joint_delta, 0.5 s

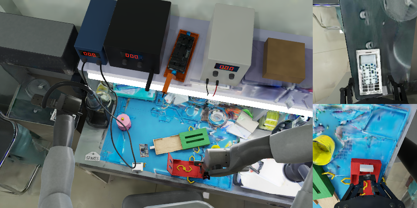R joints 97 38 -136 -120 -108 -47 0, 256 -151 94, 0 4 -100, -100 6 0, 15. L joints -42 22 27 -48 -96 12 73, 546 421 47, 19 38 -90, 93 -35 5, 67. Camera 127 42 1163, 37 -3 -93, -8 -100 0

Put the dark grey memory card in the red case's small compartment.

R502500501502498500493485 L500502497501498502501501
